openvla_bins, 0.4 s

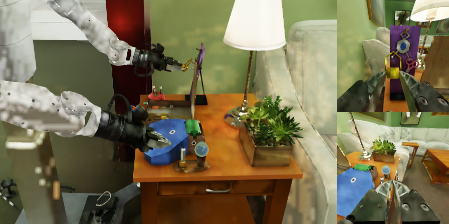R -9 97 950, 85 30 44, 27 47 -84, 7. L 60 -202 1460, 98 20 7, -4 47 -88, 28. Camera 681, 0 -87 -49

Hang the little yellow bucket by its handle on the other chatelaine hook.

128 128 128 128 128 128 16 139 137 134 128 128 128 39
